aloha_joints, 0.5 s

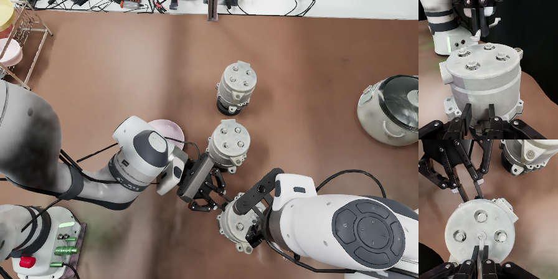R joints 58 -29 30 -153 15 133 36, 22 -113 233, 6 12 -99, 64 -77 -6, 7. L joints -25 10 -47 -142 -104 142 147, 74 -33 151, -45 -73 -51, -85 53 0, 27. Camera -2 20 838, 37 -1 -93, 2 -100 2
[-0.431, 0.183, -0.815, -2.478, -1.810, 2.473, 2.572, 0.31, 1.017, -0.514, 0.527, -2.673, 0.261, 2.329, 0.620, 0.08]

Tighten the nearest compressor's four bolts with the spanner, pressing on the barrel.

[-0.426, 0.170, -0.818, -2.488, -1.806, 2.451, 2.557, 0.31, 1.108, -0.430, 0.364, -2.617, 0.156, 2.282, -0.098, 0.00]
